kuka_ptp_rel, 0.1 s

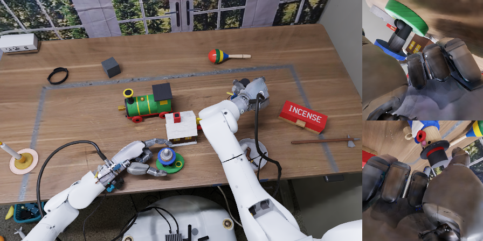R joints -48 3 -15 -103 -16 -70 -53, 593 -316 117, 70 -5 -71, 9 100 2, 54, tips -51 -137 228, -47 -202 229, -17 -148 123, 4 -150 118, 19 -160 112. L joints 50 37 39 -65 9 -56 0, 382 4 50, -27 -86 -43, 96 -30 -1, 85, tips -81 111 224, -84 214 223, -34 144 125, -13 145 122, 3 153 113. Camera 44 12 879, 50 -9 -86, -17 -98 0

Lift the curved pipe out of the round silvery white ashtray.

R: PTP_REL {A1 -0.81, A2 -0.27, A3 -0.37, A4 -2.55, A5 -0.74, A6 -1.74, A7 0.70}
R: GRIP(57.4)
L: PTP_REL {A1 1.07, A2 1.78, A3 -0.76, A4 -4.51, A5 -1.55, A6 2.53, A7 -1.05}
L: GRIP(87.1)
